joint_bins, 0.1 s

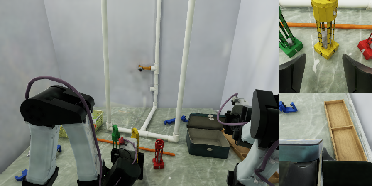R joints -27 68 15 38 -19 -5, 327 -408 120, 97 -12 -21, -12 -99 0, 2. L joints -91 107 22 56 -79 -27, 163 35 49, 98 -17 -9, -17 -99 -1, 64. Camera -321 -11 520, 94 3 -35, 3 -100 0

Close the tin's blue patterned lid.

128 128 128 128 129 128 0 128 128 128 128 128 128 183
